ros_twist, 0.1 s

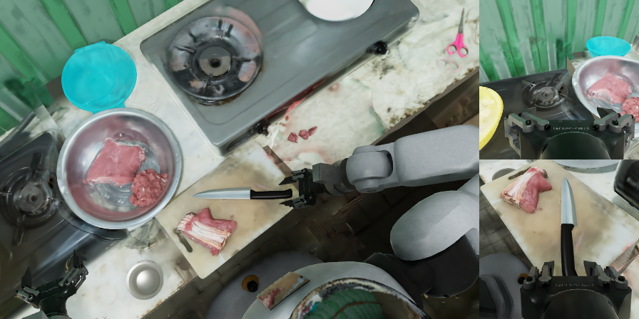R 264 -183 147, 34 47 -82, 81 -58 0, 49. L 427 350 304, 80 -19 -57, -25 -97 -2, 102. Camera 120 57 1386, 22 -16 -96, -58 -81 0

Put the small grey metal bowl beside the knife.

right_twist: {linear: {x: -0.010, y: -0.039, z: 0.053}, angular: {x: -0.02, y: -0.02, z: -0.01}}
right_gripper: {position: 0.050}
left_twist: {linear: {x: -0.036, y: -0.011, z: -0.077}, angular: {x: 0.00, y: 0.15, z: -0.19}}
left_gripper: {position: 0.101}
